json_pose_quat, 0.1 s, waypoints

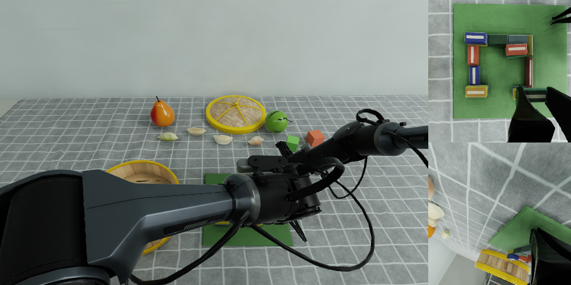R 382 -130 19, 10 60 -79, -89 -30 -34, 0. L 266 -75 53, 37 0 -93, -2 -100 -1, 31. Camera 4 27 507, 73 -1 -68, -1 -100 0
{"right": {"position": [0.382, -0.130, 0.019], "rotation": [0.296, -0.796, 0.512, 0.128], "gripper": 0.000}, "left": {"position": [0.266, -0.075, 0.053], "rotation": [0.002, -0.982, 0.013, -0.187], "gripper": 0.031}}

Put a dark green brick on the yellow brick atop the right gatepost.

{"right": {"rotation": [0.289, -0.798, 0.513, 0.127]}, "left": {"position": [0.264, -0.071, 0.045], "rotation": [0.009, -0.983, 0.013, -0.183], "gripper": 0.025}}
